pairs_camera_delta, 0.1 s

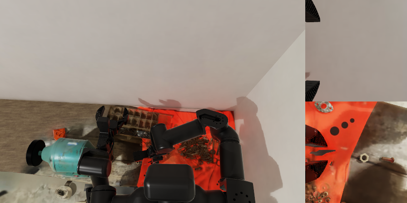R -1 351 1204, -14 48 87, -25 -86 44, 26. L -196 26 1053, 9 -75 66, 100 8 -5, 105. Camera 1249, 0 -46 -89

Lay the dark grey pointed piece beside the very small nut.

R: position x=+0 y=+0 z=+0 grip=-3
